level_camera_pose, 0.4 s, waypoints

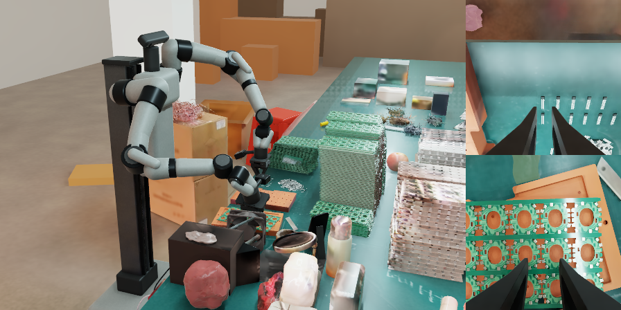R 84 776 1526, 21 89 41, 88 1 -48, 28. L 113 790 1891, -1 100 0, 33 1 94, 13. Camera 828, 0 34 94, 100 0 0
R521694631521589541588501452028 L528697723499600500533501594013

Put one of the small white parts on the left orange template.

R522692633522589541588500453028 L528698723499600500533501594015
